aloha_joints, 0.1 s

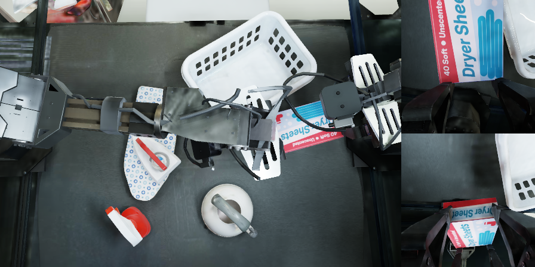R joints -8 37 -47 11 79 162, 40 136 196, -12 36 -92, -98 -20 5, 50. L joints -1 -38 38 3 76 -15, 7 265 201, 4 -25 -97, -98 -22 2, 49. Camera 146 5 773, -19 0 -98, 1 100 -1
[-0.022, -0.665, 0.663, 0.047, 1.323, -0.266, 0.80, -0.148, 0.647, -0.817, 0.186, 1.372, 2.821, 0.81]

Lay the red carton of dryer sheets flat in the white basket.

[-0.185, -0.597, 0.627, 0.117, 1.292, -0.474, 0.81, -0.095, 0.574, -0.706, 0.184, 1.337, 2.798, 0.81]
